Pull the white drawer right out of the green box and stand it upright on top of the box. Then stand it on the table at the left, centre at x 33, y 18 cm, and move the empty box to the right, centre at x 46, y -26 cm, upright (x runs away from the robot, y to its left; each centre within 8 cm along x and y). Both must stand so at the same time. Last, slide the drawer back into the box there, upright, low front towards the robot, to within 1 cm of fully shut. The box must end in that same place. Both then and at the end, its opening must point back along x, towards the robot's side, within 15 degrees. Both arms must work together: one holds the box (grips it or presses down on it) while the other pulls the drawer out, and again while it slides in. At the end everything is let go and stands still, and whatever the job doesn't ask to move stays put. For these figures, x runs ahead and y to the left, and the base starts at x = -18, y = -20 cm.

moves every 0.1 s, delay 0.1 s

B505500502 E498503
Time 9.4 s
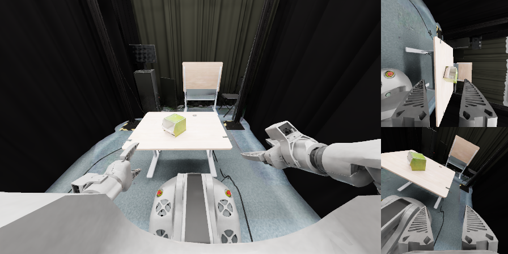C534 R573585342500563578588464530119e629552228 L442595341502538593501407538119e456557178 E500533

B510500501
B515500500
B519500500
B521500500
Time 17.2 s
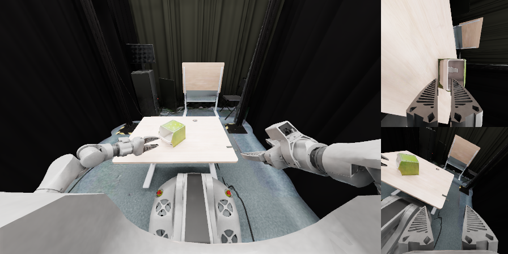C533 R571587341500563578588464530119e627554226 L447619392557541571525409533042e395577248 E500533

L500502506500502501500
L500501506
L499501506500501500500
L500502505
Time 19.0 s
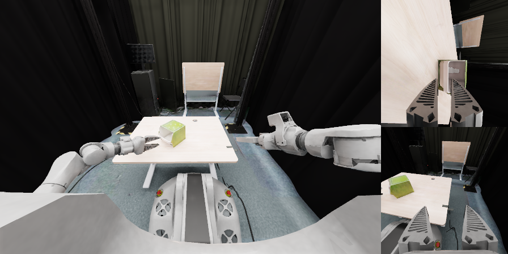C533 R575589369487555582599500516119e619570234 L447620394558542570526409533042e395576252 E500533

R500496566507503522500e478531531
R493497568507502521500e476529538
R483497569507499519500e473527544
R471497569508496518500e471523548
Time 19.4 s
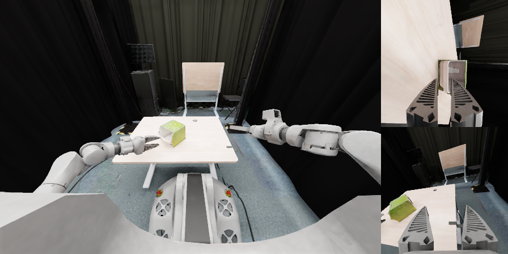C533 R571592394473544586595527516119e610581247 L447620394558542570526409533042e395576252 E500533

R458496568508493516500e469518551
R445495564508491513500e469512554
R432492558508488509500e468506556
R421489550509485505500e468500557
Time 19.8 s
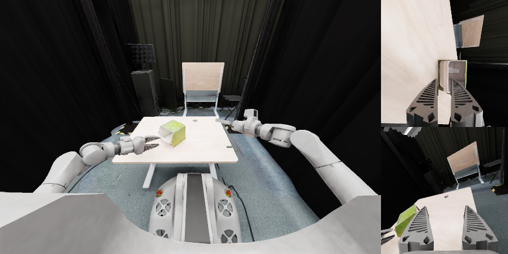C533 R551594414456531584586541530119e599587263 L447620394558542570526409533042e395576252 E500533

R413487541509483502500e468494557
R409487531509481499500e469489555
R409488521509480496500e470484552
R413490511509479493500e472480548
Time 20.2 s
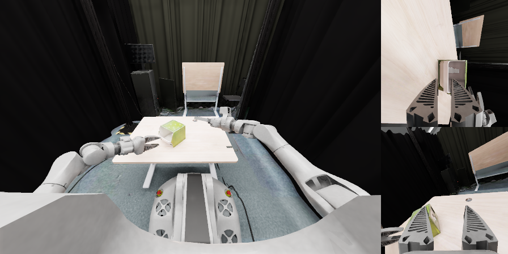C533 R509595427432523570573535559119e586584286 L447620394558542570526409533042e395576252 E500533

R420493503509479491500e474477544
R430496497509480489500e476475539
R442499494509481488500e479475534
R453502492508483487500e481475529
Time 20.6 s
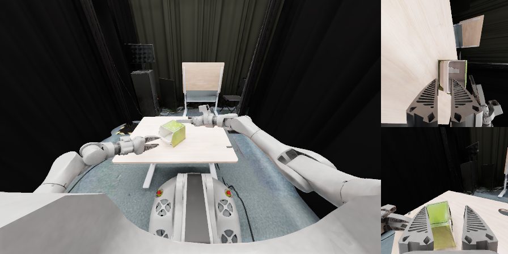C533 R479598424418529549555518582119e576576301 L447620394558542570526409533042e395576252 E500533

R465505492508485488500e484477524
R475505492507487489500e487480520
R485505495505490490500e490483515
R491503497504493493500e493487511
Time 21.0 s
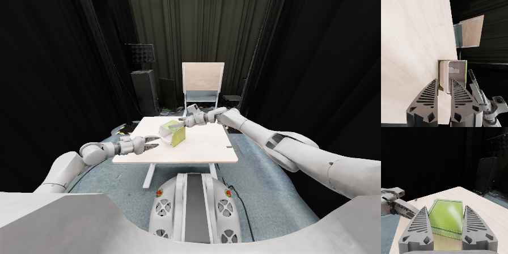C533 R468603420416540536540503592119e571569309 L447620394558542570526409533042e395576252 E500533

R495501500502496496500e496492507
Re498496503
hold
hold
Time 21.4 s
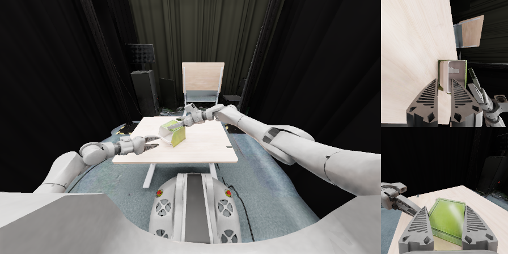C533 R467603419416542534537500593119e569566312 L447620394558542570526409533042e395576252 E500533

hold
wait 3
R500500500500500500460 L504501504
R501500499500500500460 L507503508
R501500499500500500460 L508504511
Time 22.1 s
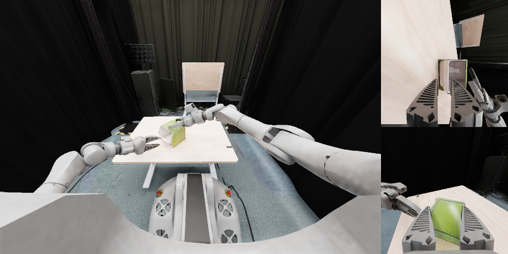C533 R467603420416542534537500593076e570566312 L449621395559542569527409533042e396577254 E500533

R501500500500500500461 L507503513
R501501500500501500469 L508502513
R501501500500500500492 L507502512
R501502500 L506502511
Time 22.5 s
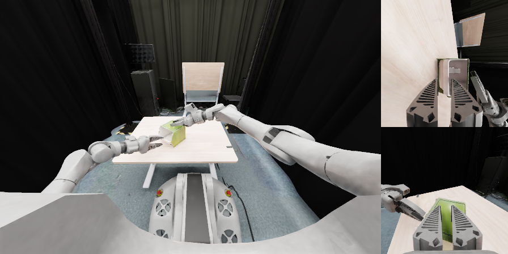C533 R467603419416542534537500593034e570566312 L453623399559542569527409533042e397578258 E500533

R500502501 L506503511
R498503500 L506503513
R499506500 L507504513
R500507499 L505502511
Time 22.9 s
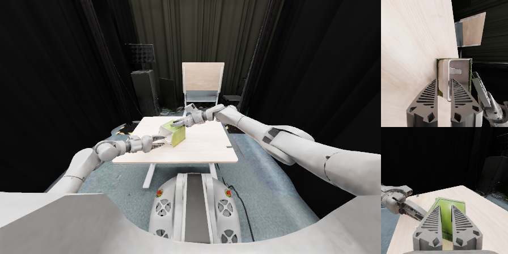C533 R467604420416542534537500593035e569567312 L456625403559542569527409533042e399579261 E500533

R500507499 L502500506500499500460
R500508499 L499499504500499500460
R500508499 L499500502500499500479
R500508498 L499500502500500500481
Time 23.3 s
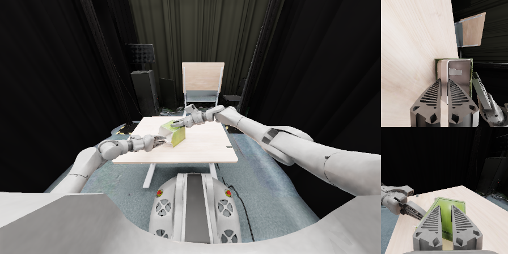C533 R467604420415541534537499593035e569567312 L456625404558542570526409533020e399579262 E500533

R501508498 L496501497500500500481
R501508498 L492500491500500500481
R501508498 L489500487
R501508498 L490500487
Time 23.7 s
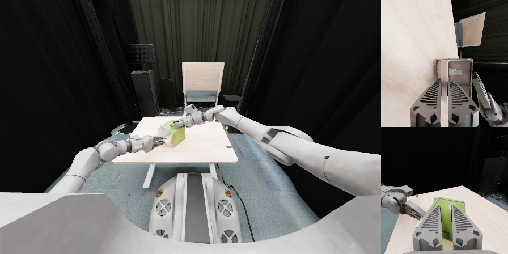C533 R467604420415541534537499593035e569567312 L454625402558542569527409532020e399579260 E500533

R501508498 L490500487
R501508498 L491500487
R501508498 L491500487
R502508498 L491500487
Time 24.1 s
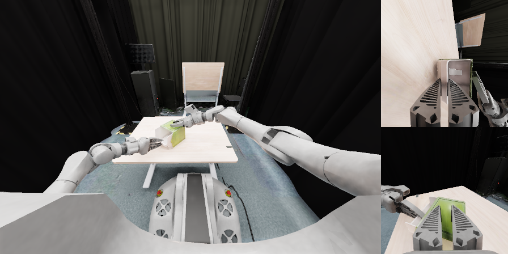C533 R467604420415541534537499593035e569567312 L450626397558542570527409533020e397578256 E500533

R502508498 L491499487
R501508498 L491499487
R501508498 L492499487
R502508498 L492499487
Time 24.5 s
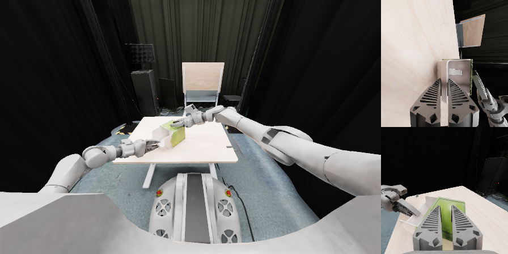C533 R467604420415541534537499593035e569567312 L446626393558542570527409533020e395577252 E500533

R502508498 L492498487
R501508498 L491498487
R501508498 L492498487
R502508498 L492498487
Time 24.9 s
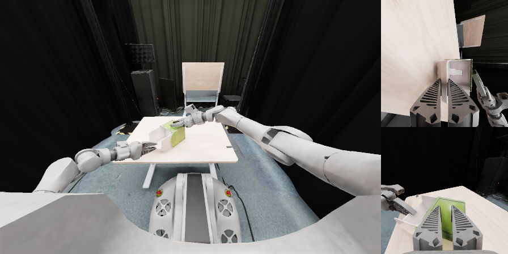C533 R467604420415541534537499593035e569567312 L442626388558543570527410533020e394575248 E500533

R502508498 L492498487
R501508498 L492498487
R501508498 L492497487
R502508498 L492497487
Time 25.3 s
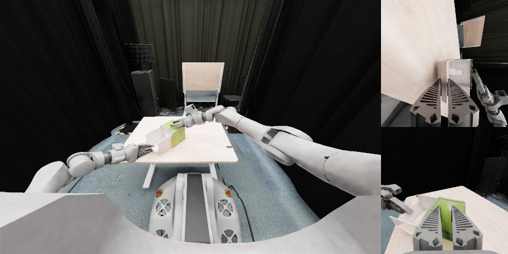C533 R467604420415541534537499593035e569567312 L439626384558543570527410533020e393574244 E500533

R502508498 L492497487
R502508498 L493498487
R501508498 L493498488
R501508498 L493496488
